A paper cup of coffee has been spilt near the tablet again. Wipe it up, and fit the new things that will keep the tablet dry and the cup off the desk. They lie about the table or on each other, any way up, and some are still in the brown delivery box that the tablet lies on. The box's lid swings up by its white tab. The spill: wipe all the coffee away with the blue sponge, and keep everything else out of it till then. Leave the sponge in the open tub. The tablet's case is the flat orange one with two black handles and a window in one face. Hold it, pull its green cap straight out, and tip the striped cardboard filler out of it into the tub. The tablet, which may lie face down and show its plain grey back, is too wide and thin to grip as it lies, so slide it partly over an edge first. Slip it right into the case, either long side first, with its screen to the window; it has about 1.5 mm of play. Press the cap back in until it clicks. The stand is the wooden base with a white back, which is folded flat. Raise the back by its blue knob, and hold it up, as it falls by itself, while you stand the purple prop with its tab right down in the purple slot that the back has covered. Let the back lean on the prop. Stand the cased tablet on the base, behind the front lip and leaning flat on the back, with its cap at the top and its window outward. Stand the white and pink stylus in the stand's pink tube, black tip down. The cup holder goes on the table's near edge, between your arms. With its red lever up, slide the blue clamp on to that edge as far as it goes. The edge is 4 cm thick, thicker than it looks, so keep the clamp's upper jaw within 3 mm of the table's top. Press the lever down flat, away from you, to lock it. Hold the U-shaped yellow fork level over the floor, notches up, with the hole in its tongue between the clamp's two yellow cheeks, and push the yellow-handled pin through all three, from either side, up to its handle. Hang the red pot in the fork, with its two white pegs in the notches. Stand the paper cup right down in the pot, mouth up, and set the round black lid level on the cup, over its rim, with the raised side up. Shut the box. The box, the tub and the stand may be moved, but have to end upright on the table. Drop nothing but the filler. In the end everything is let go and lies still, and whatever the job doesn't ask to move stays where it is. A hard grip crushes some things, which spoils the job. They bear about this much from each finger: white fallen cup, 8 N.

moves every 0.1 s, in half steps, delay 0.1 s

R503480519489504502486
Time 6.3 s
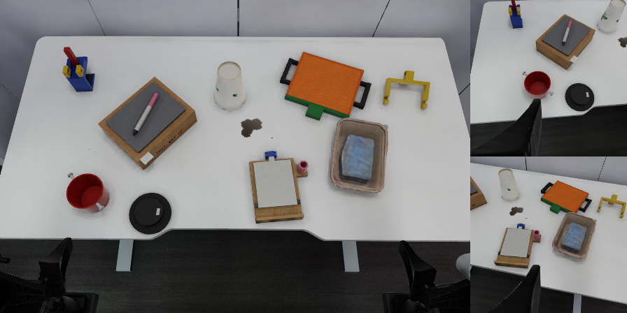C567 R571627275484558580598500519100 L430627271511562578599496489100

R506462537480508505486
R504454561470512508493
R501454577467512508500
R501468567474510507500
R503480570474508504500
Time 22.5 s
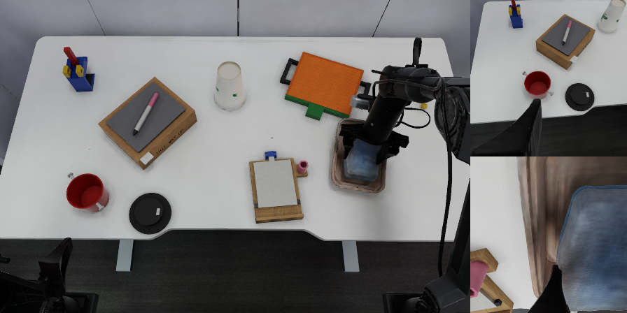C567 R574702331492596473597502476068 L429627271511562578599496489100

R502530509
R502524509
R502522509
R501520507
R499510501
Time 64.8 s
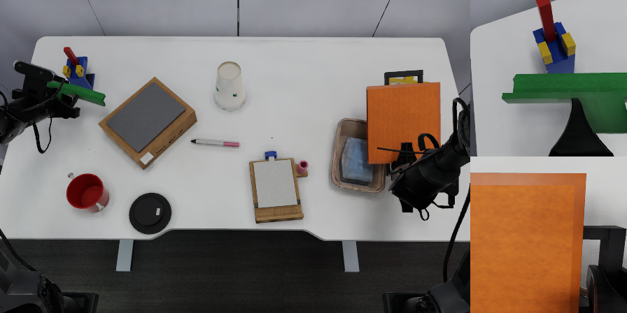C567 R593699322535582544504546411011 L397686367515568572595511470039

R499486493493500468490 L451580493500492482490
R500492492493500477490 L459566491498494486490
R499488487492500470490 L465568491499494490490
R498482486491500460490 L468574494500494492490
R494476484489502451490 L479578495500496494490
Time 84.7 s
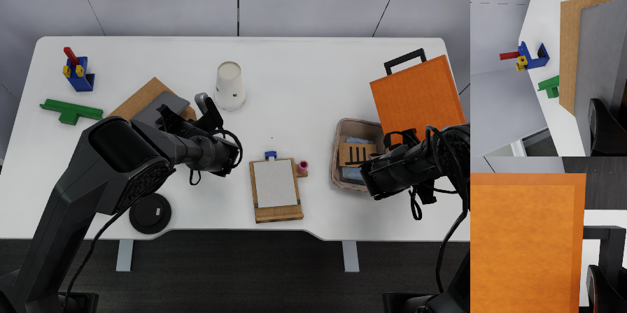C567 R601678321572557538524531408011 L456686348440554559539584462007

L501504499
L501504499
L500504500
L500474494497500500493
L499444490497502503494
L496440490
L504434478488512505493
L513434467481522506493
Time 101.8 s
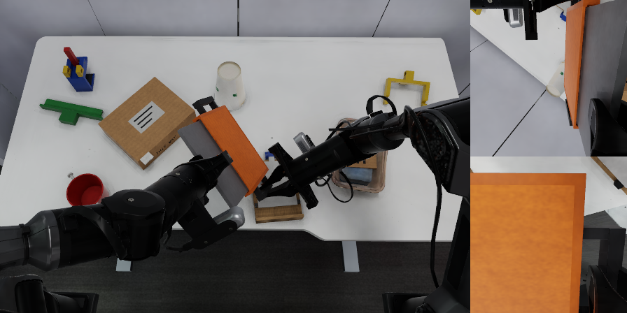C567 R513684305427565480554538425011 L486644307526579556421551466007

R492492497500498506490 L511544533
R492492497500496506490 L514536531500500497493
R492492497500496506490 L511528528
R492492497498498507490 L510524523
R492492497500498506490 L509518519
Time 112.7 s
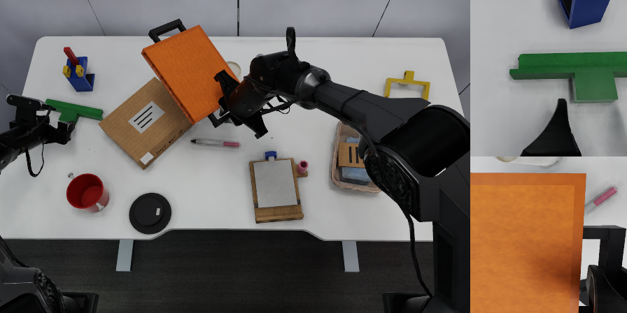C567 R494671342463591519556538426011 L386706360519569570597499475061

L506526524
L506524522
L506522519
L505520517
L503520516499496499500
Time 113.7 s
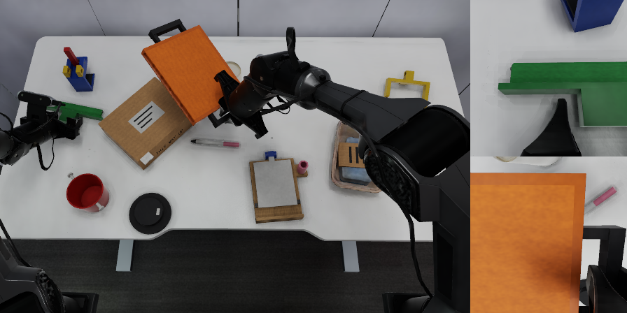C567 R494671342463591519556538426011 L388711365519569570597499476054

L504500502500502500460
L504500502501502499461
L503500503501500499461
L503500503500500500461
L503500503
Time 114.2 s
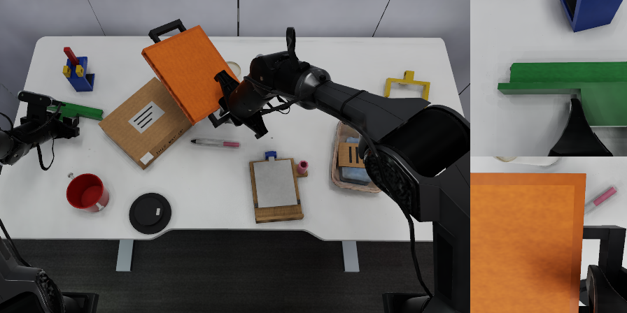C567 R494671342463591519556538426011 L388711365519569570597499475040

L504500502
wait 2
L503470497
L505440493497500503490
L521410487494500508490
L538394482492502515490
L560392474492506524490
L570394467490510531490
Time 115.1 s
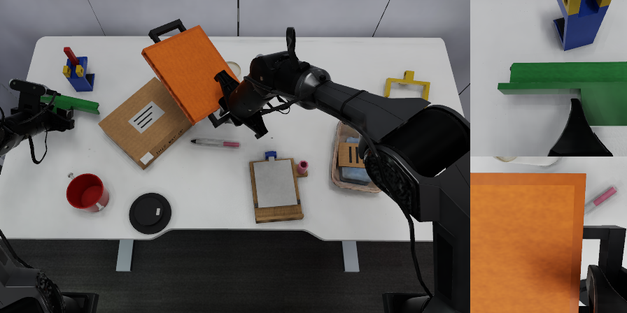C567 R494671342463591519556538426011 L391696363515572568597503475040

L574398460490510533490
L573400459491510535490
L576404456492510534490
L578406455494512532490
L582410451494514529490
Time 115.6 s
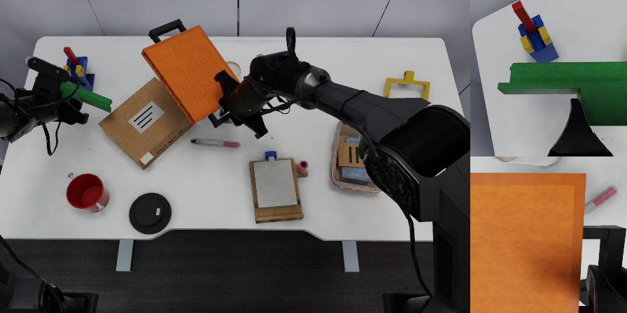C567 R494671342463591519556538426011 L407674356503577563591524466040

L585414451494514529490
L589418450493516525490
L591422448492518524490
L598424447489520521490
L603424450488520519490
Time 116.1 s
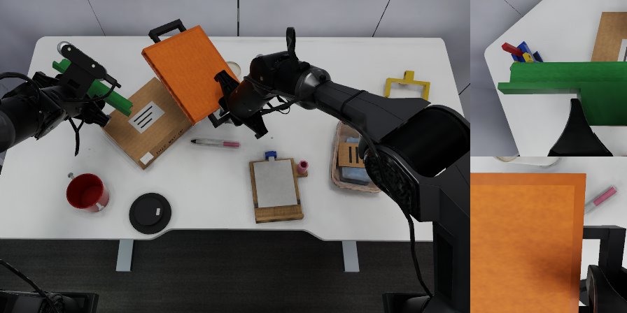C567 R494671342463591519556538426011 L426655347497579561579539454040

L594438456486520515490
L584452459484518512490
L571466463482516510490
L553478472485510508490
L545488481487508506490
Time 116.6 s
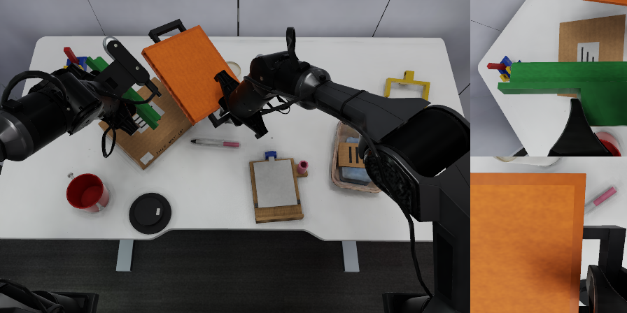C567 R494671342463591519556538426011 L444644338496585553568541439040

L543498488487508506490
L543504491487508506490
L539510492486506505490
L527508494490504504490
L518506502494502503490
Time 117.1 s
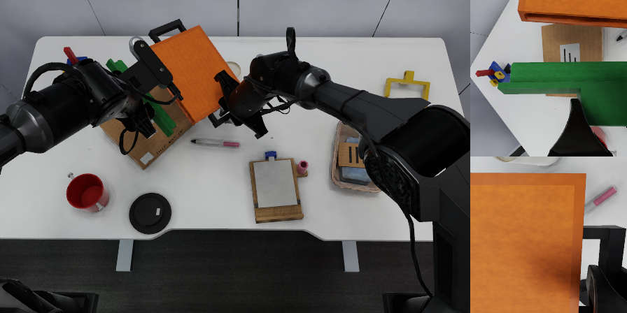C567 R494671342463591519556538426011 L452644336496589546563538432040

L515506508
L515506514
L515506514
L513504515500498500490
L508502509
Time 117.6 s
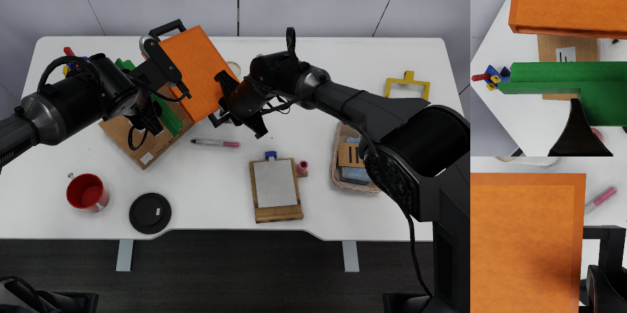C567 R494671342463591519556538426011 L455645337496589545562537431040

L503500506
L501498504
L501498504
L501498504
hold
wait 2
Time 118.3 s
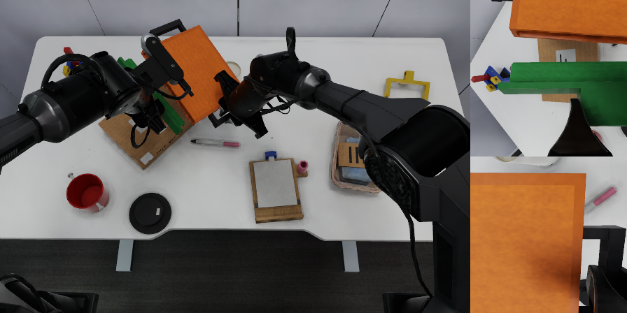C567 R494671342463591519556538426011 L455645338496589545563537432040

hold
hold
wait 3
L511504506
L520508514
L522510515
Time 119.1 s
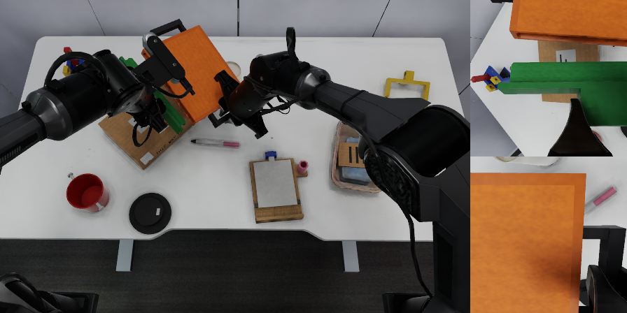C567 R494671342463591519556538426011 L456645339496589545563537432040

L519510515497500500490
L514504509
L512498505
L511492501
L511490498
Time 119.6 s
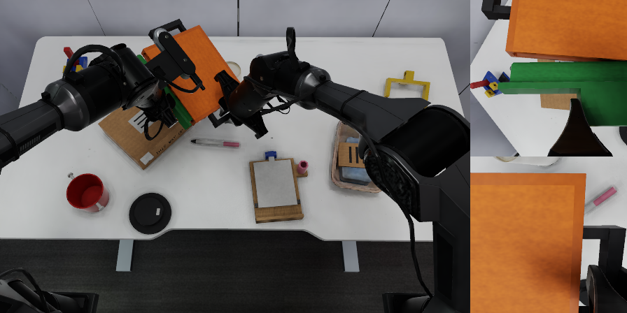C567 R494671342463591519556538426011 L459646342495590544563537432040

L513488499
L516488499499504499490
L507492502506506492490
L498496504512508484490
L497504505517510480490
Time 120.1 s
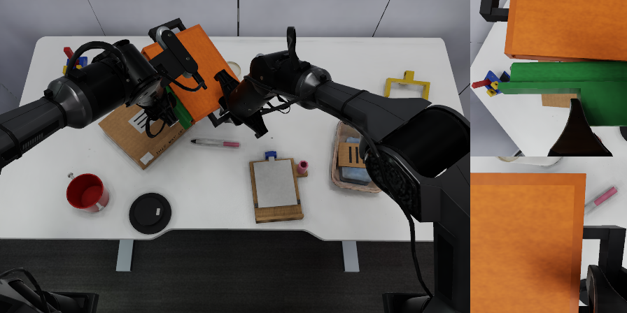C567 R494671342463591519556538427011 L460645341495590544562537431040

L495504507518510478490
L497506505515508481490
L497506505515508484490
L497508505515508484490
L497506505512506486490
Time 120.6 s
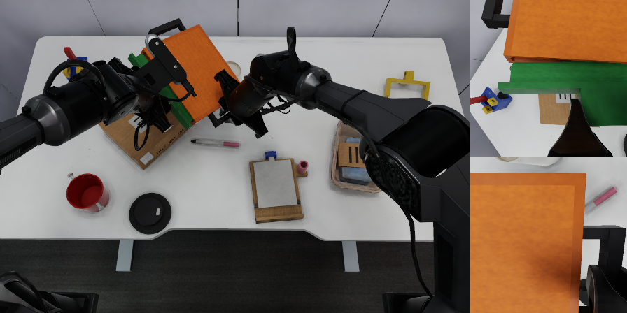C567 R494671342463591519556538427011 L459648342508585552562537431040

L500504503508504491490
L501504501
hold
hold
hold
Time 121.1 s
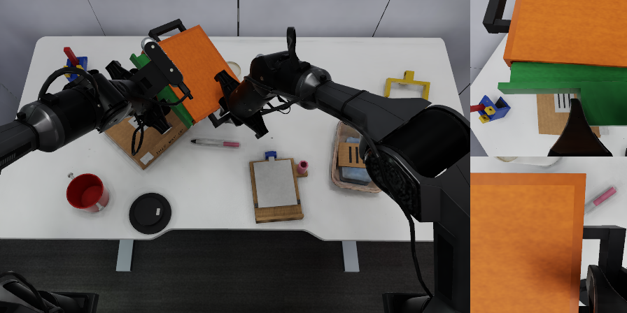C567 R494671342463591519556538427011 L459649343513583555563536431040

hold
hold
hold
hold
hold
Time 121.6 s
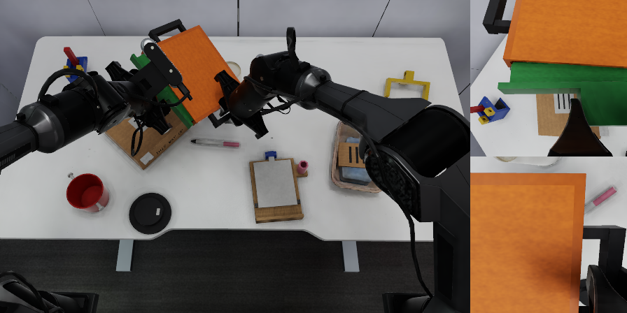C567 R494671342463591519556538427011 L459649343514582555563536431040

hold
L505500493500502500490
L512500489500504500490
L506504500496506501490
L504508513491510502490
L506508519491512502490
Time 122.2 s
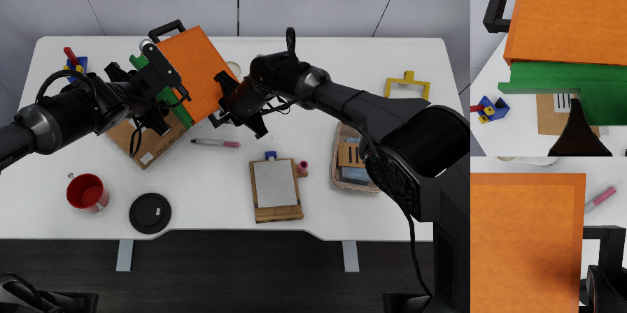C567 R494671342463591519556538427011 L459649342514582555562536430040

L509510519491510502490
L517510519494508503490
L524512521496508501490
R496496498503494500490 L529512520496506501490
R493494498503492500490 L533512522497506500490
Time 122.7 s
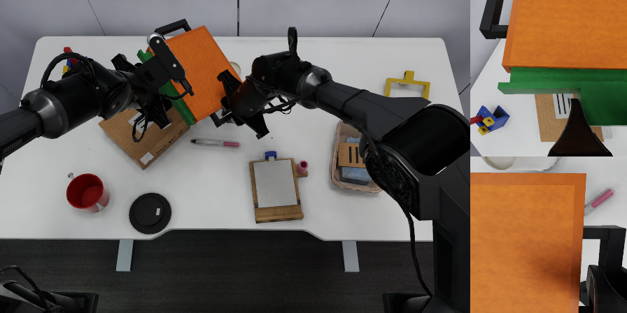C567 R495672343464591519554537424011 L461650346516585551557534425040

R490492495503492500490 L520510520494508500490
R489492494503490500490 L509506519493512501490
R492494494 L502502514492514500490
R491492492503494500490 L502500511492518500490
R492494494504492499490 L505500506494514500490
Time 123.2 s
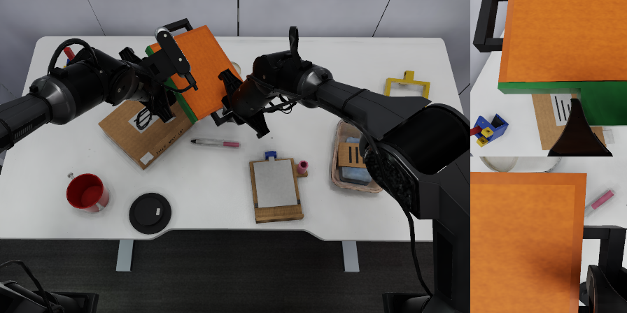C567 R495672343463591519553537423011 L462651349519586547553531421040

R492494494504488499490 L508500500497510500490
R492494494504488499490 L508500500
R492494494506488497490 L508500500
R492494494506488497490 L506498495503498500490
R492494494504488499490 L505496488507494499490
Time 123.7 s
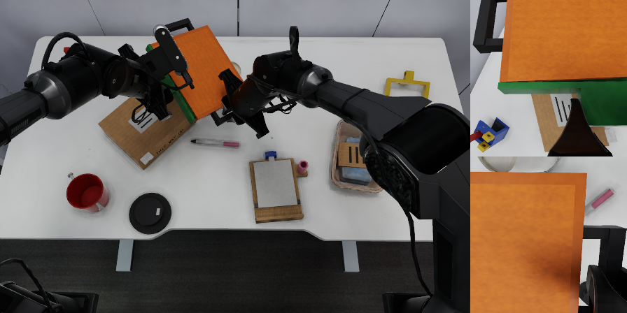C567 R495672343463591519552537423011 L462651349521587545550530419040

R492494494504488499490 L505494485509492498490
R492494494504492499490 L505492485510492499490
R493494495 L505492488510492499490
R495494497 L506492492509494498490
R499494499 L507494499506496497490
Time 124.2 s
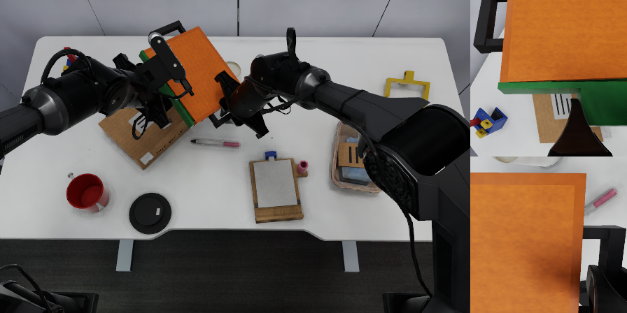C567 R494672343463591518557538428011 L461651345517585550557533424040

R501494499 L507496505503498500490
R503494500 L507496505
R503494500 L507496505
R503496500 L507496505
R503496500 L507496505
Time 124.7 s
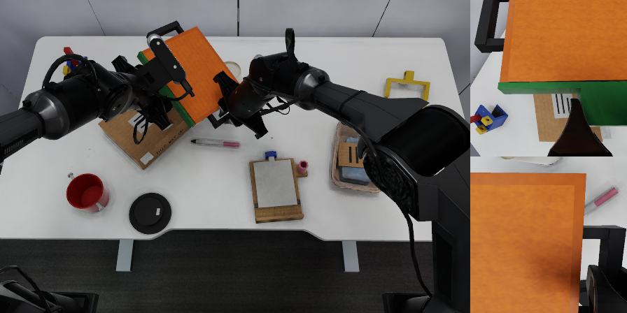C567 R494672342463591519558538428011 L461651345516584551558534426040

R503496500 L507496505
R503496500 L507496505
R503496500 L507496505
R503496500 L507496505
L505498503
L504500502
hold
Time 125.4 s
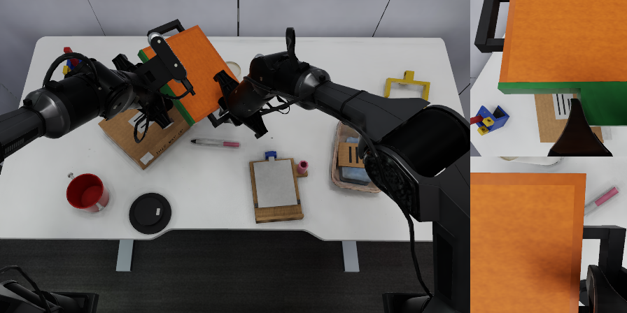C567 R494671343463591519557539427011 L461650346516584551558534426040

hold
L503500500500502500519
L503500500500502500519
L503500500500502500516
hold
hold
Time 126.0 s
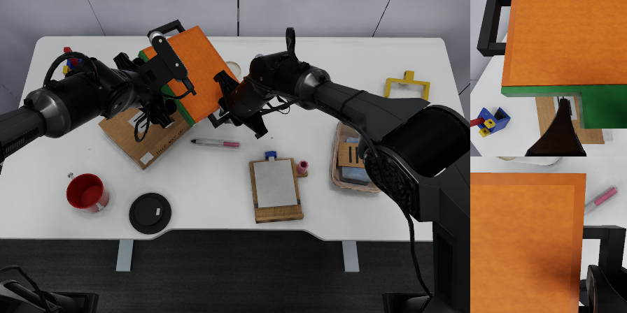C567 R494672342463591519557538427011 L461650346516584552557535425057

hold
hold
hold
hold
L495480480
L491458460497500500500
